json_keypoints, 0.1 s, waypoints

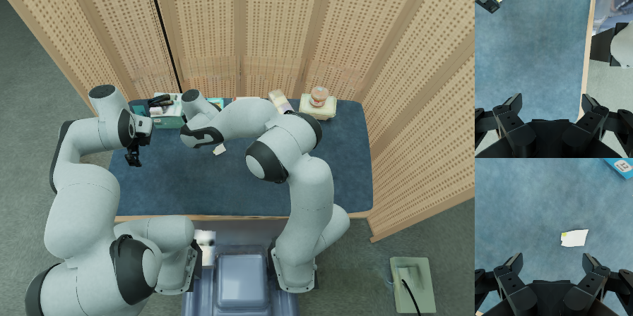R 485 133 136, 5 -6 -100, 57 -82 7, 85. L 309 351 314, -2 1 -100, -100 -2 2, 85. Camera -187 -15 1138, 50 0 -87, -1 -100 0
{"right": {"points": [479.1, 139.3, 255.4, 455.3, 175.5, 131.9, 514.8, 89.6, 139.6]}, "left": {"points": [311.4, 349.2, 433.9, 256.8, 349.8, 314.9, 361.7, 351.7, 313.1]}}

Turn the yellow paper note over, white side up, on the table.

{"right": {"points": [474.1, 142.5, 247.6, 450.0, 177.9, 123.8, 509.9, 92.0, 132.2]}, "left": {"points": [311.6, 348.6, 434.0, 257.1, 349.2, 314.9, 361.9, 351.1, 313.1]}}
